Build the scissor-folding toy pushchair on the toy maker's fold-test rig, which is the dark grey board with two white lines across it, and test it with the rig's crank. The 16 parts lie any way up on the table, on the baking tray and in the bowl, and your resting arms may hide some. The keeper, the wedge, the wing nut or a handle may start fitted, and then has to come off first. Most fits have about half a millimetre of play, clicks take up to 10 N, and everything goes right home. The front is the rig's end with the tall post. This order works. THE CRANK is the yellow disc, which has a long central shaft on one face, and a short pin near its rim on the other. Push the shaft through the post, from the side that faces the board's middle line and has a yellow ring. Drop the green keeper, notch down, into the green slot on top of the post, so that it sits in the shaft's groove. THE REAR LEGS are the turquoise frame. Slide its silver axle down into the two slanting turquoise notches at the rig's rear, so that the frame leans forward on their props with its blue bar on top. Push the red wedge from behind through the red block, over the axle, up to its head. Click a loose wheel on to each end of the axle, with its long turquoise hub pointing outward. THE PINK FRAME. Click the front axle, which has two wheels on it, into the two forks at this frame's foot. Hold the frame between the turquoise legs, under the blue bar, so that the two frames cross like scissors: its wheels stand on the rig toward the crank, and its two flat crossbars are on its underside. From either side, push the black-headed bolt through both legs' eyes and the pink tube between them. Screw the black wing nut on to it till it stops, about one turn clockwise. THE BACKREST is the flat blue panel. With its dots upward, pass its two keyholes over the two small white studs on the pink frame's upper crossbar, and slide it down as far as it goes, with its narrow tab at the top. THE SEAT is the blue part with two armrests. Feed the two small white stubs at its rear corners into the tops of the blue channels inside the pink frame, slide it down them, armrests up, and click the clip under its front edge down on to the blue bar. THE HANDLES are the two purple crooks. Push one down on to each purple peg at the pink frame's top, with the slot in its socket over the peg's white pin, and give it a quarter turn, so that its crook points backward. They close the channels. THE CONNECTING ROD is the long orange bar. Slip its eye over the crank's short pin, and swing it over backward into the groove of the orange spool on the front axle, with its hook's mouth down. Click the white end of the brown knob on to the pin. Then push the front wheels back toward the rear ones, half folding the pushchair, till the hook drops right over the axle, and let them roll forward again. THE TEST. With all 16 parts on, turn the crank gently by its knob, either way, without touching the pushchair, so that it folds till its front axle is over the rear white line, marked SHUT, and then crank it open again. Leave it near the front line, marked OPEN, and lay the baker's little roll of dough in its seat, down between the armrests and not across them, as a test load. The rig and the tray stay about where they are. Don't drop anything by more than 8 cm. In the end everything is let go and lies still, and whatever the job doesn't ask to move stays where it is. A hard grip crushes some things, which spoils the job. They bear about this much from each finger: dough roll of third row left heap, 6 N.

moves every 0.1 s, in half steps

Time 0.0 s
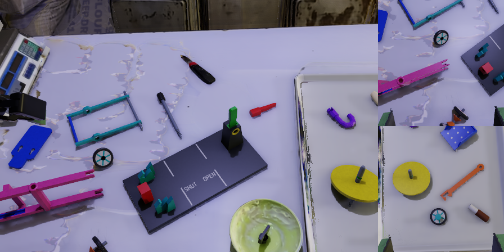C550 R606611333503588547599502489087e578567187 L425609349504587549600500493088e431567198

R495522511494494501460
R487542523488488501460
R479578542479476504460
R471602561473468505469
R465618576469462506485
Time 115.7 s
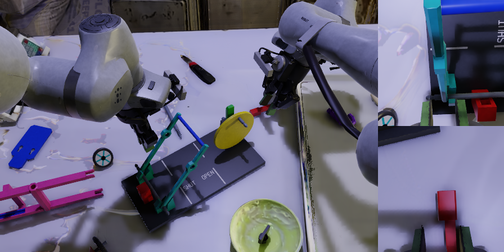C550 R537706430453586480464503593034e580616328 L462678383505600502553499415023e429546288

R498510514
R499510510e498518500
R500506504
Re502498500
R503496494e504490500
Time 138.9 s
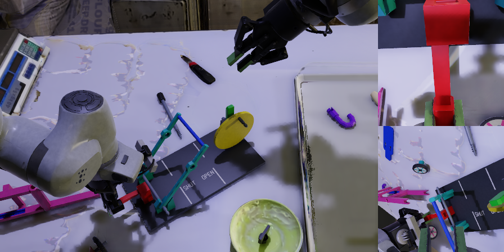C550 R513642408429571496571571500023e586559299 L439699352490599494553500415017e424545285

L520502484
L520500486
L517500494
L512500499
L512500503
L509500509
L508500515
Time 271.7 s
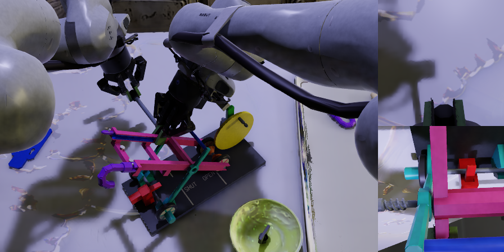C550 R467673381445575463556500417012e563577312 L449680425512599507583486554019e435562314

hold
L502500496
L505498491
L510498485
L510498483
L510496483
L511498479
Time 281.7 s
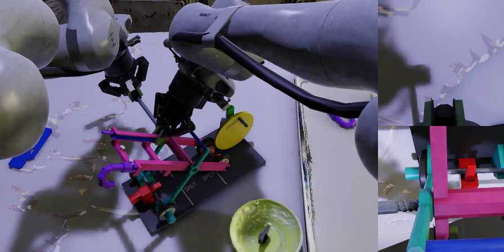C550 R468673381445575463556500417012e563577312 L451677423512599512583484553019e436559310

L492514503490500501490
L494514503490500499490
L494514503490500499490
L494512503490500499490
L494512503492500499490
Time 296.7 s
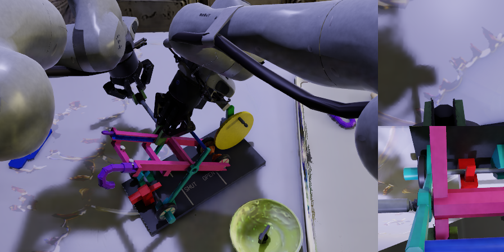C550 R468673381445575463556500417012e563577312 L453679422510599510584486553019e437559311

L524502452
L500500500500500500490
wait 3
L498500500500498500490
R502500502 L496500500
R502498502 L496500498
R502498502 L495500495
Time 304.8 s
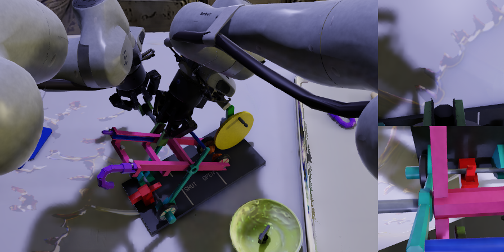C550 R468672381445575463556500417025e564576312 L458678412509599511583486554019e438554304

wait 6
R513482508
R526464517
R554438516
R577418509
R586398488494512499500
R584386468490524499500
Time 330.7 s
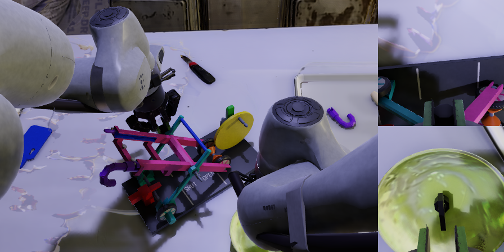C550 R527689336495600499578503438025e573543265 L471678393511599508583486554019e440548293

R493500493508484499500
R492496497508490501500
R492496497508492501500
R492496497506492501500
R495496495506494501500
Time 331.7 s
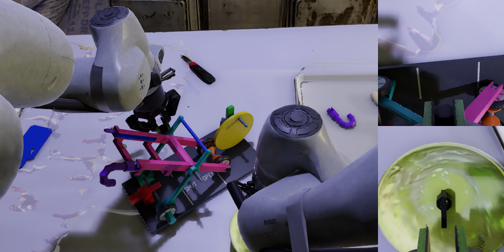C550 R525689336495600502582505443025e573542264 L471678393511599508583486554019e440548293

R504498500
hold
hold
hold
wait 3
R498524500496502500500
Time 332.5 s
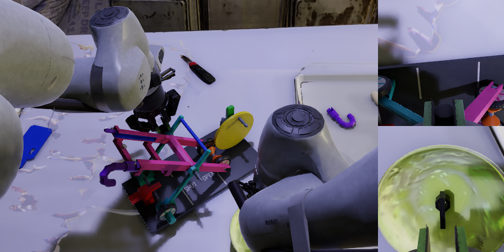C550 R526689336495600503582505442025e573543264 L471678393511599508583486554019e440548293

R496546500494504497500
R496566502494506497500
R490580503494508499500
R483584504494508501500
R479580504494508503500
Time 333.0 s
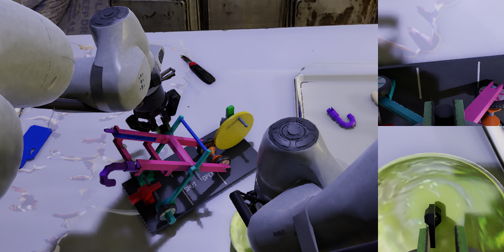C550 R528697335498600501582502443025e572544271 L471678393511599508583486554019e440548293

R477558507496508504500
R500500500500500500500
R500500500
hold
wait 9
R498494502500500500516
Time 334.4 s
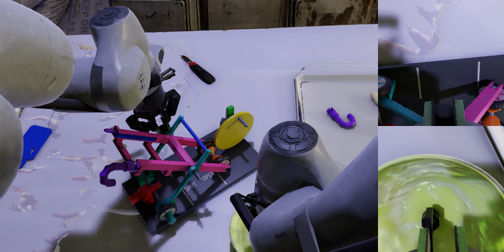C550 R528698335498600501582502443025e572545273 L471678393511599508583486554019e440548293

R496488502500502502516
R491488505498504502515
R485486506498506504500
R479488510498506504500
R475492509495506505500
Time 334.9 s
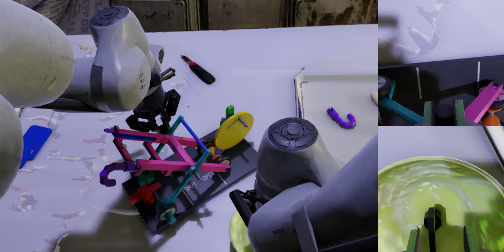C550 R528697335498600501581502441041e572545272 L471678393511599508583486554019e440548293

R477494507495504505500
R479496504496504504500
R482500502
R484500500
R484502500
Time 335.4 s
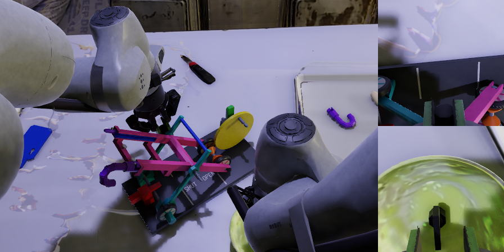C550 R527696336498600500580502440041e572545272 L471678393511599508583486554019e440548293

R484502500
R486502500
R490502501
R494504501
R498506502
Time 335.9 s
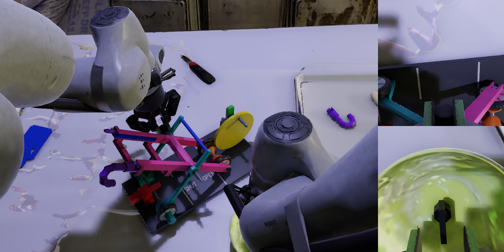C550 R525696336497600499580502440041e572545272 L471678393511599508583486554019e440548293

R500506502
R500506502
hold
hold
R504498502
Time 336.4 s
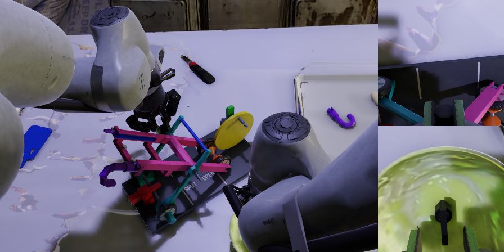C550 R525697336497600498580502440041e572545274 L471678393511599508583486554019e440548293

R504498502
R504498502
R504498502
R504498502
R504498502
R504498502
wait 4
R500504500
R500508500
R500514498
R500520496502498500500
R500524496
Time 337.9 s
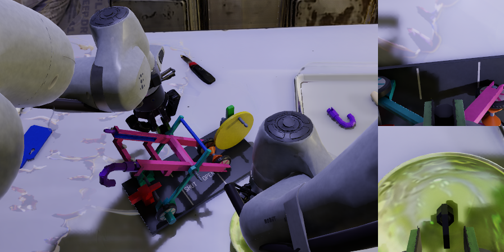C550 R525697337496600499580503439041e572546274 L471678393511599508583486554019e440548293

R501530494
R503532492
R503532492
R501532490
R499530490
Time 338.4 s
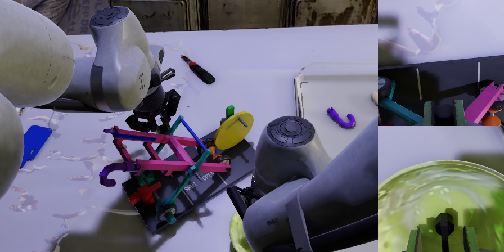C550 R526700337495600499580503440041e572547278 L471678393511599508583486554019e440548293

R497524490
R495518489
R495514491
R495510491
R495510491
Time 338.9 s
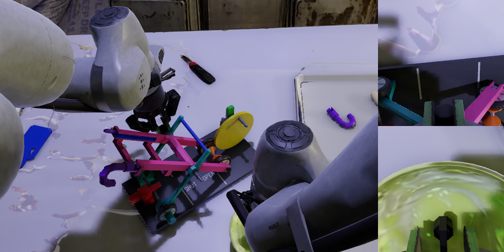C550 R525702337496600499581503441041e571548279 L471678393511599508583486554019e440548293

R497508494
R500504496
hold
hold
hold
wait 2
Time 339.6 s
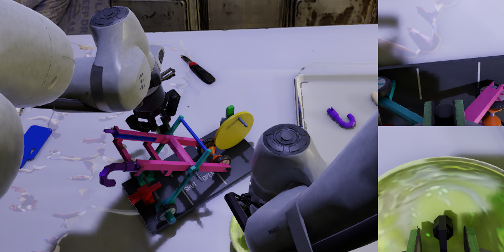C550 R525703336496600499580503440041e571548280 L471678393511599508583486554019e440548293

R502498500502498500460
R502498500502498500460
R502498498500500500460
R502498498500500500478
R502498500500500500493
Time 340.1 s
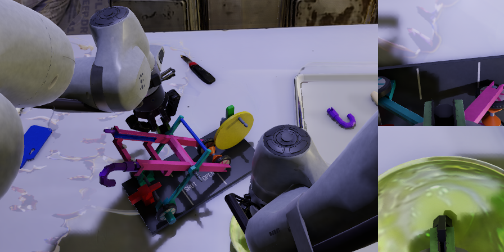C550 R525703336496600500580503441006e571548279 L471678393511599508583486554019e440548293

R502498500500500500493
R502498500500500500493
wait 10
R500472500
R500446500
R500418498
R502400496
R496392496491506505493
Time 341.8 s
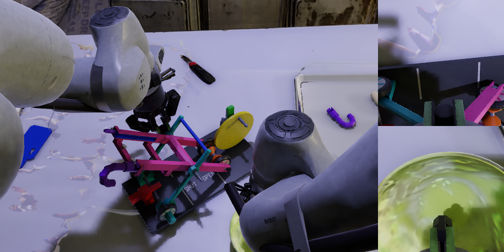C550 R525694337496600500579503439006e572545272 L471678393511599508583486554019e440548293

R491390495480512512493
R478410499467522520493
R465428508457528527493
R454450517450534532493
R449466524445536536493
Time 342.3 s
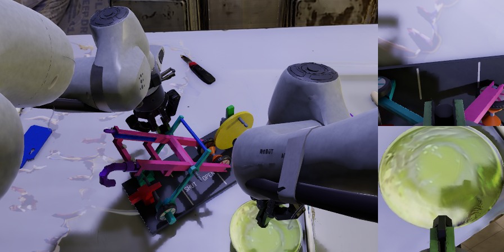C550 R524678335484597482567498425006e574542262 L471678393511599508583486554019e440548293

R444476528445536538493
R440484529445536540493
R436488531445536542493
R436486531443536542493
R438482533443536542493
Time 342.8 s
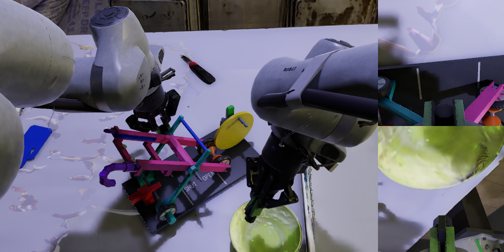C550 R517674336458582461548483414006e577545273 L471678393511599508583486554019e440548293

R439480535445538540493
R439478535445540540493
R441476535443540538493
R441474535441540537493
R443474538441542535493
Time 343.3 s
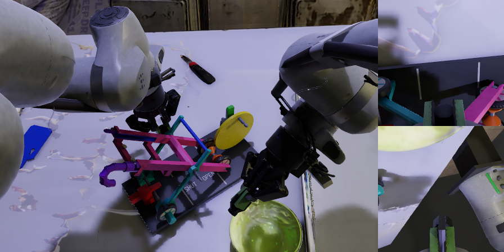C550 R511670338434559453533466412006e580549284 L471678393511599508583486554019e440548293

R456482535459530527493
R468490530474518519493
R475494525484508512493
R477492523491506509493
R479490524493504507493
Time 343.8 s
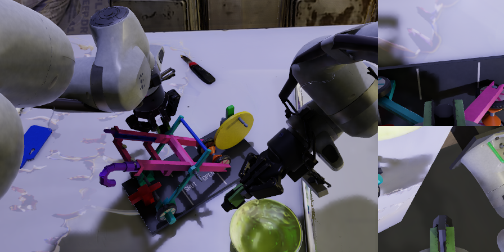C550 R508668339424545453526455415006e582553290 L471678393511599508583486554019e440548293

R479492522493504507493
R484496518493502505493
R488502513496502504493
R491506507
R496506502
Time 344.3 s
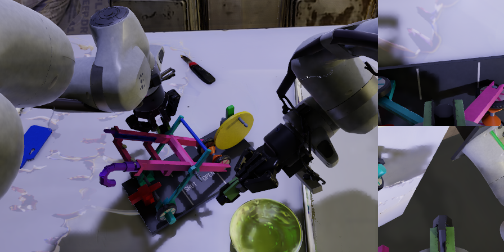C550 R505667342422541453526453415006e582554293 L471678393511599508583486554019e440548293

hold
hold
R500496498
R502496498
R502496498
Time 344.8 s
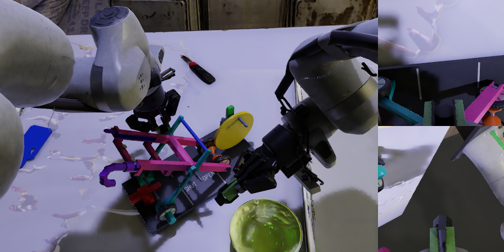C550 R505668342422541453526453416006e582555294 L471678393511599508583486554019e440548293

R502496498
R502496498
R502496496
R502496496
R502496496
R502498496
R503500494
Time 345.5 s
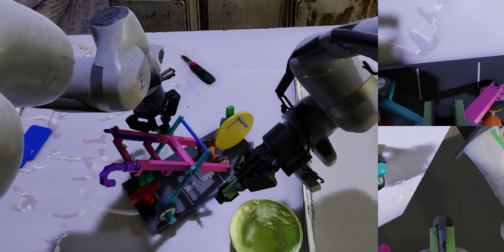C550 R505667343422541453526454415006e582554293 L471678393511599508583486554019e440548293

R503502494
R503502492
R501502494
R500502496
hold
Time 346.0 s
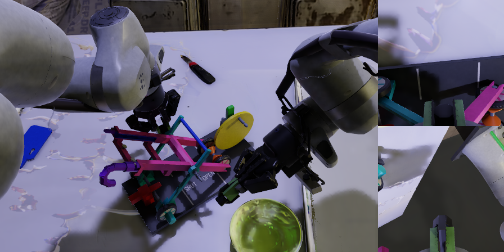C550 R505667342422541453526453415006e582554293 L471678393511599508583486554019e440548293

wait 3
R498500502498502502493e504502502
R490502501493510505493e513504506
R482504500487522509493e527506507
R476504501480534512493e545506509
R473504505474544515493e563508509
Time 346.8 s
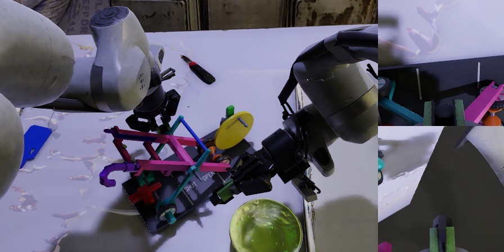C550 R502667342417537458521451416006e583554292 L471678393511599508583486554019e440548293

R475498509470552519493e577512509
R478492512465556520493e588514506
R484484514463558520493e597514501
R490474517464556518493e597512493
R496466518466550518493e594512485
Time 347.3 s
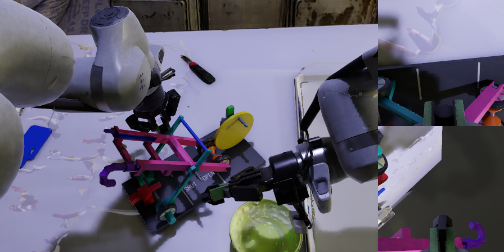C550 R498665342403522487495433426006e597554290 L471678393511599508583486554019e440548293

R500462516470544515493e587510482
R500462516476534513493e575510483
R498466516485524510493e560510487
R496470518491514509493e543512497
R493474521497506510493
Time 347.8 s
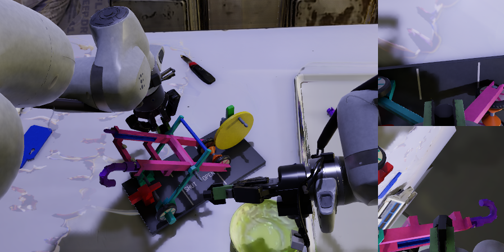C550 R500663341402518502485424437006e605553286 L471678393511599508583486554019e440548293

R491474521499504508493
R489476523501502508493
R489476523501502508493
R491476523501502508493
R495480522501502506493
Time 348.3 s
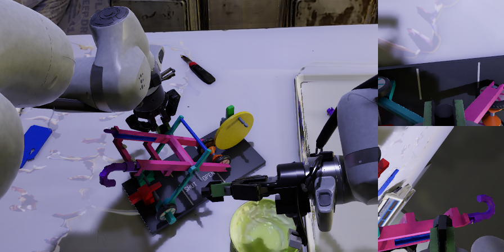C550 R499661342401516503486423437006e607554287 L471678393511599508583486554019e440548293

R498488518
R499496508
hold
R499502494
R501504494
